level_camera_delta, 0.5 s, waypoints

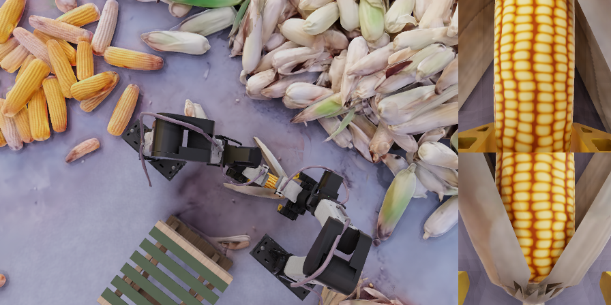R 185 1148 -18, -38 90 20, 48 1 88, 93. L 63 1154 51, 48 84 -26, -49 0 -87, 44. Camera 1186, -1 99 10, 100 1 0

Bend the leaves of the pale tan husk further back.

R489497504503501509490 L501499500500500500487
